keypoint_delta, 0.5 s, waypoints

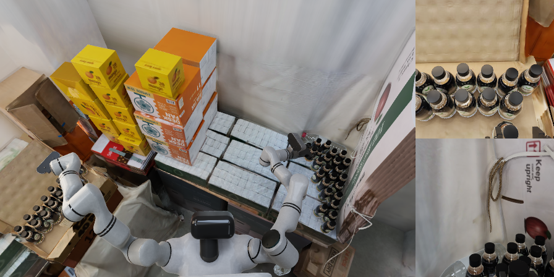R 520 1151 651, 85 40 33, 37 -1 -93, 34. L -633 1075 464, -35 91 21, 48 -2 88, 46. Camera 1303, -2 84 54, 100 2 0

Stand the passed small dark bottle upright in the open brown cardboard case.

R486448499513498470488500533 L511462494503499506498500499
